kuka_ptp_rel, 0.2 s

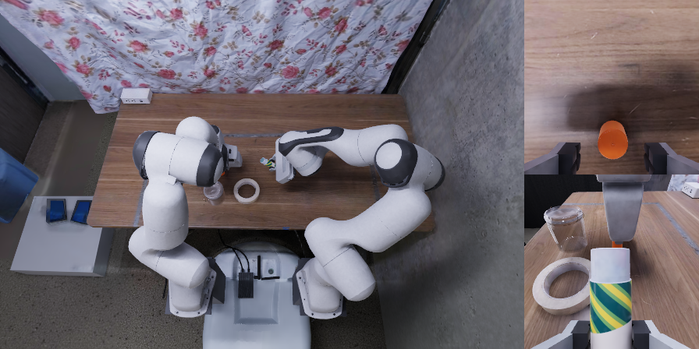R joints -58 42 68 -146 28 165 -70, 438 -62 107, 0 71 -70, 100 0 0, 26. L joints -28 22 15 -143 -20 163 50, 453 168 49, 0 -1 -100, 0 -100 1, 46. Camera -198 -36 1257, 46 1 -89, 1 -100 -1

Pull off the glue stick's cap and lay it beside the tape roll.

R: GRIP(15.4)
L: PTP_REL {A1 -0.39, A2 -0.89, A3 0.63, A4 -0.25, A5 0.79, A6 -0.64, A7 -0.54}
L: GRIP(45.5)
